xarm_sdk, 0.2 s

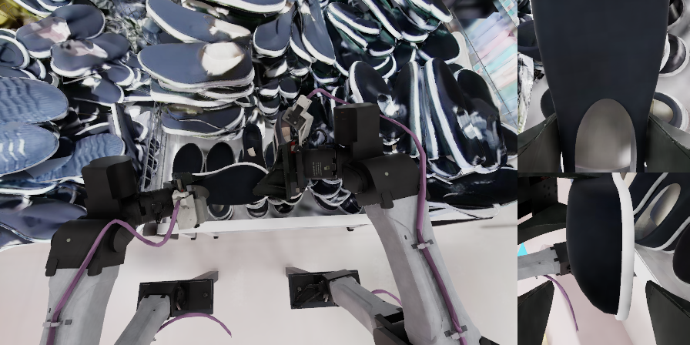R 250 -37 330, 17 90 -40, 55 -42 -72, 73. L 255 99 274, 33 -83 -45, -89 -12 -44, 56. Camera 109 -5 764, 35 -4 -94, -5 -100 3
right.set_servo_cartesian([249.5, -36.9, 330.5, -119.1, -34.7, 6.8])
right.set_gripper_position(717)
left.set_servo_cartesian([254.9, 99.1, 273.7, -135.2, -51.0, -120.1])
left.set_gripper_position(545)

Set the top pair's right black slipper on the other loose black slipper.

right.set_servo_cartesian([249.6, -21.7, 319.1, -119.7, -32.1, 5.7])
right.set_gripper_position(727)
left.set_servo_cartesian([250.9, 95.6, 277.3, -133.4, -52.0, -122.6])
left.set_gripper_position(409)
